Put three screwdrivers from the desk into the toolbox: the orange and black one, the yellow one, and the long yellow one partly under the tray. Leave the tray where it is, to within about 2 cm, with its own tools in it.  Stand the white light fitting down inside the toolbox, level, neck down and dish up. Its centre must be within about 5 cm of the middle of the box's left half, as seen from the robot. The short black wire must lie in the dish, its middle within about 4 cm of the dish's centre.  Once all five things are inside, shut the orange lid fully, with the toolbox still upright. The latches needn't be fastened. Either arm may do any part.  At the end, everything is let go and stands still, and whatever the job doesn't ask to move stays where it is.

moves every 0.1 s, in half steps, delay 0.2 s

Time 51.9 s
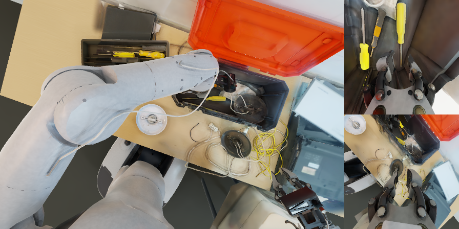C595 R576621197473573563584486552021e576563081 L529674256522595476500475403031e458565250

L474408515
L465420508
L452440493504504502500
L444454483507506505500
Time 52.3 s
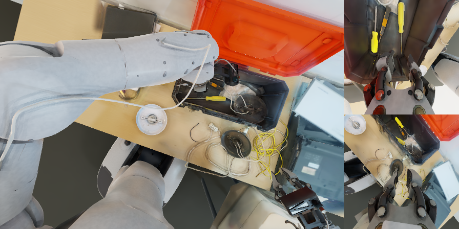C595 R576621197473573563584486552021e576563081 L523656260521595477500476403031e448551254

L438476471508508507500
L436490468508508507500e451468507
L449496471506506506500e458484508
L455500466504506502500
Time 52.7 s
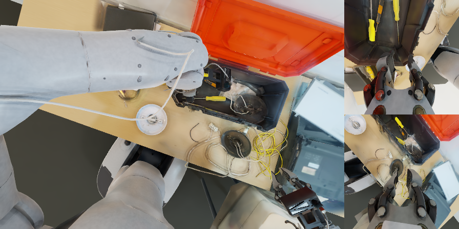C595 R576621197473573563584486552021e576563081 L511650255516597482496482402031e440541255

L450506460506506503500
L440512456506506506500
L439512457506506506500
L438512459507506505500e465492504
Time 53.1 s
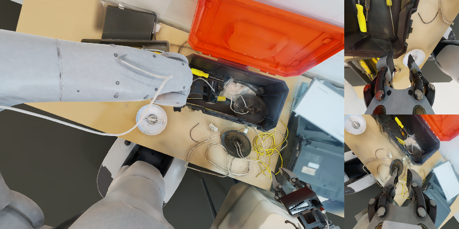C595 R576621197473573563584486552021e576563081 L501651247512598485493486401031e434537255

L437510458507506505500e466498505
L441510453506506506500
L443512452506508506500
L441514457506508506500
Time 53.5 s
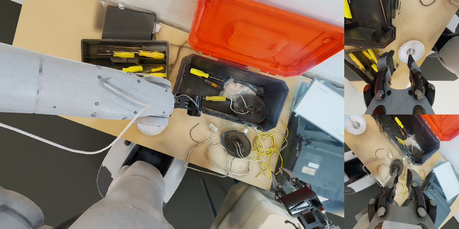C595 R576621197473573563584486552021e576563081 L490653239508599491490491401031e429536256

L442518459506506506500e484506504
L447520463506506506500e488512507
L453520462503506505500
L470514476
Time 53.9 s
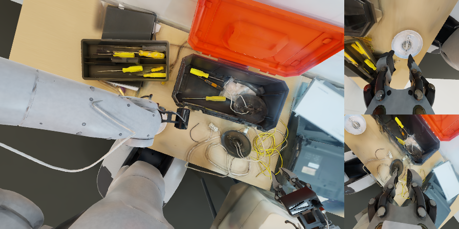C595 R576621197473573563584486552021e576563081 L479657232504600496485496401031e427535256

L481520488502504503500
L489528493
L489530493504504502500
L491524496
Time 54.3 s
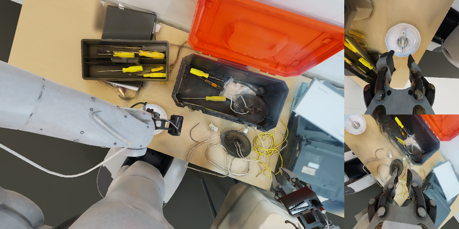C595 R576621197473573563584486552021e576563081 L475660228503600497483498402031e428537256

L493520495
L494516497501502502500
L494514497
L495514498502502503500
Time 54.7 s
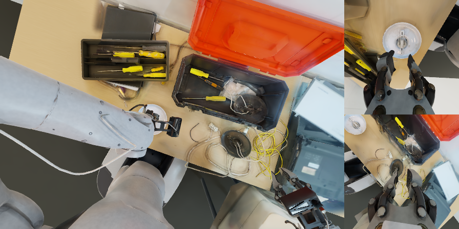C595 R576621197473573563584486552021e576563081 L474664228502600499481499402031e431540257

L495516498
L495514498e503516505
L495508498
L497504499
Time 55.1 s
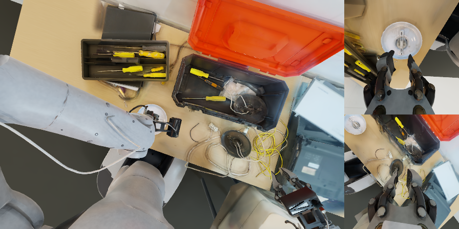C595 R576621197473573563584486552021e576563081 L473667227500600500480500402031e433541257

hold
hold
L501526502500502500519
L499546503500504500519
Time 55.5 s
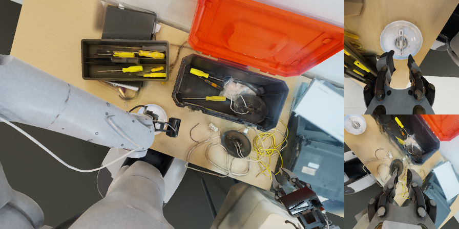C595 R576621197473573563584486552021e576563081 L473667227500600500480500402031e433543258

L494542501501502502512
L494536501
L497534499
L496532500
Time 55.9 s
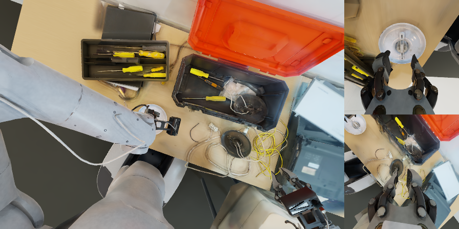C595 R576621197473573563584486552021e576563081 L473674228501600501479501402050e436548258

L496522500e498522505
L496518500e496520505
L499516498
L499514498
